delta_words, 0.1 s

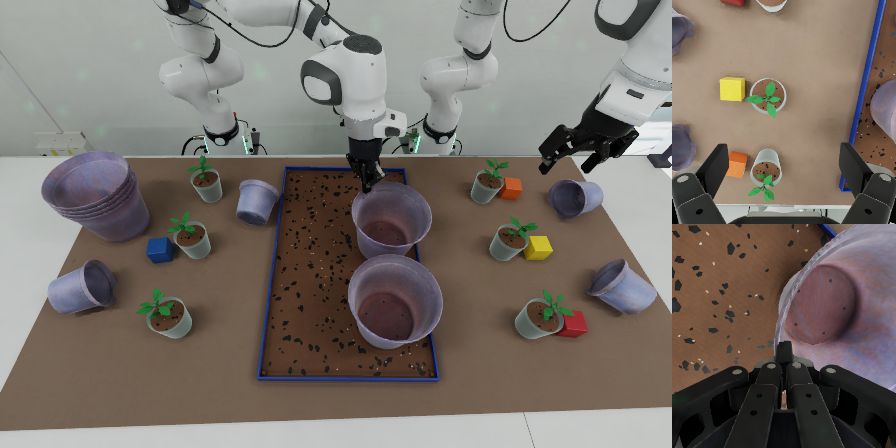R 91 623 561, 11 99 -12, 59 -16 -79, 2. L 462 462 469, -3 100 1, -100 -3 -7, 88. Camera 802, 2 81 58, 100 -2 0

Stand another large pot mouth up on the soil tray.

R right 2 down 7 near 1 tipnear 2 close 2
